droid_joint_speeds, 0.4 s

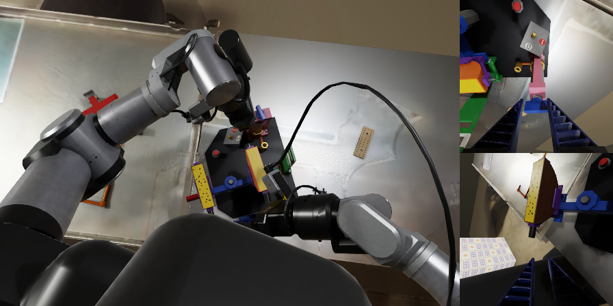R joints -42 -57 66 -109 74 -44 79, 189 -7 168, -22 77 -60, 58 -39 -72, 22. L joints -48 26 -28 -87 47 89 -77, 437 60 177, 13 -23 -97, 83 56 -3, 37. Camera 140 -1 973, 23 9 -97, 35 -94 0

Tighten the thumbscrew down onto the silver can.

[0.00, 0.00, 0.00, 0.00, 0.00, 0.00, 0.00, 0.79, -0.03, 0.00, -0.01, 0.00, 0.01, 0.03, 0.04, 0.82]
